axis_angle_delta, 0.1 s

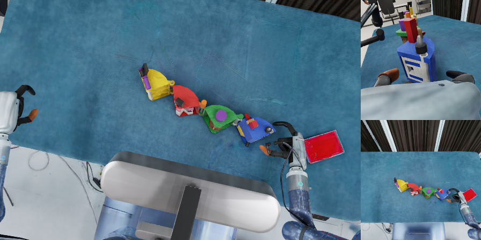R 411 -243 100, 27 91 -31, 93 -33 -16, 81, tips 0 85 130, -8 153 136, -13 79 74, -29 85 66, -47 88 59. L 332 440 224, 46 -38 -80, 89 24 40, 38, tips -1 98 117, 14 134 135, 23 76 92, 36 81 76, 55 87 71. Camera 216 -5 1103, 18 4 -98, 23 -97 0

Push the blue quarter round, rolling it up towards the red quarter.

right position: -0.4 0.3 -0.3; rotation: 0.43 0.21 -0.88 2.4; gripper: 8.9; thumb: 0.0 0.1 -0.1; index: 0.0 -0.1 0.0; little: 0.0 0.0 0.0
left position: 0.0 0.0 0.0; gripper: 4.5; thumb: 0.0 0.0 0.0; index: 0.0 0.0 0.0; middle: 0.0 0.0 0.0
